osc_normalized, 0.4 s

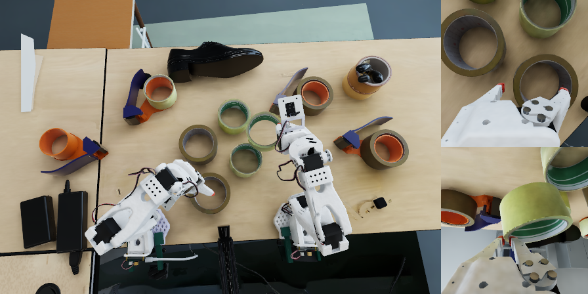R 204 -143 132, 70 10 -70, -16 99 -1, 6. L 105 56 84, 20 -24 -95, -75 -66 1, 67. Camera 6 14 696, 26 -3 -96, -5 -100 2

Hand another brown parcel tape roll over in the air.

[0.000, 0.000, 0.000, 0.000, 0.000, 0.000, 1.00, -0.055, 0.011, -0.030, 0.060, 0.020, -0.128, -0.18]
